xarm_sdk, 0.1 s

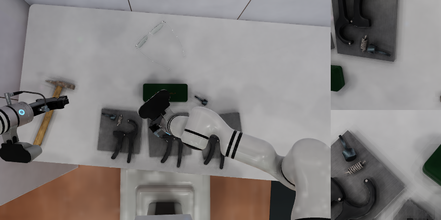R 319 25 38, 11 30 -95, 63 -76 -17, 19. L 385 300 152, 33 -33 -88, 8 94 -33, 0. Camera 303 -5 868, 6 0 -100, -2 -100 0
right.set_servo_cartesian([319.4, 24.7, 38.0, -169.7, -15.7, 37.0])
right.set_gripper_position(264)
left.set_servo_cartesian([385.1, 299.9, 151.6, -159.8, 19.8, -177.5])
left.set_gripper_position(0)

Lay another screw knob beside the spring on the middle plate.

right.set_servo_cartesian([319.5, 25.8, 33.9, -169.6, -15.8, 36.9])
right.set_gripper_position(445)
left.set_servo_cartesian([385.1, 299.7, 151.7, -159.8, 19.8, -177.5])
